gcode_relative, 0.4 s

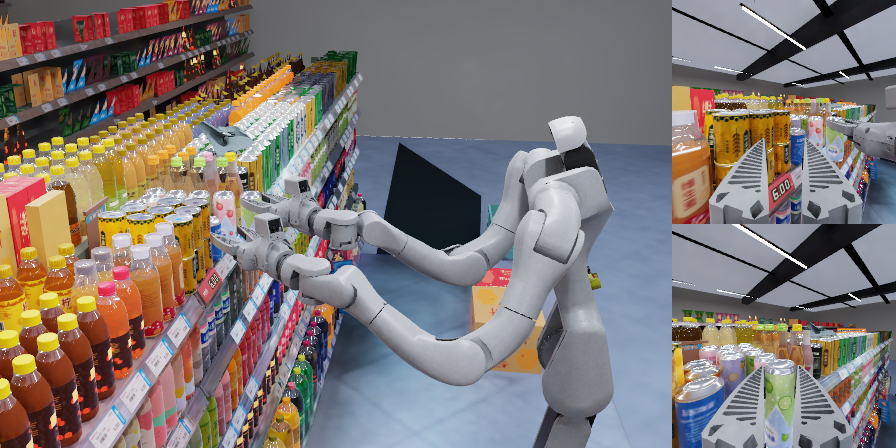R 610 -187 134, 83 -56 -1, -56 -83 0, 53. L 600 55 125, 76 -65 0, -65 -76 -1, 65. Base. Camera 54 1575 733, 17 -92 -34, -98 -18 0

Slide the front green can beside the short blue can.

T1 G91 G1 X6.3 Y19.6 Z-0.2 A0.0 B0.0 C0.0 S45.3
T2 G91 G1 X-0.1 Y15.2 Z-0.7 A0.0 B0.0 C0.0 S66.4
